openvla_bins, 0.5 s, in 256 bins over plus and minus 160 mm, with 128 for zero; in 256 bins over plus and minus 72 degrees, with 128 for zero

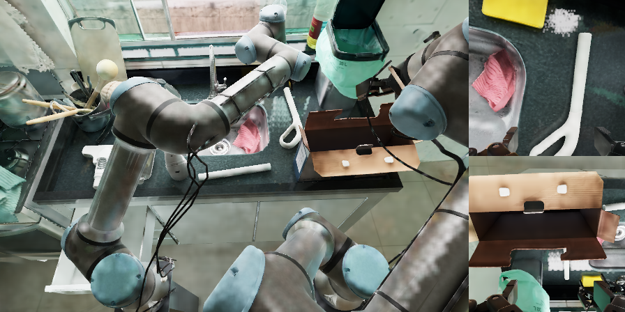R 353 -148 669, 0 6 100, -100 3 0, 88. L 177 -246 1056, 21 59 78, 96 -29 -4, 87. Camera 917, -2 -53 -85

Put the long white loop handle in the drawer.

128 128 128 128 128 128 255 158 140 156 128 133 132 254
